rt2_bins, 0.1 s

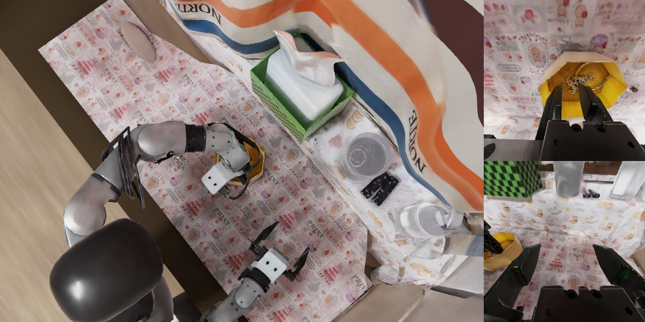R 304 -125 122, 94 21 -28, 21 -98 0, 82. L 316 84 37, 5 0 -100, -3 100 -1, 23. Camera 214 -62 1072, 11 15 -98, 80 -60 0

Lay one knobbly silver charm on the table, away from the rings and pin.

0 128 128 128 128 128 128 0 129 128 127 128 128 127 180
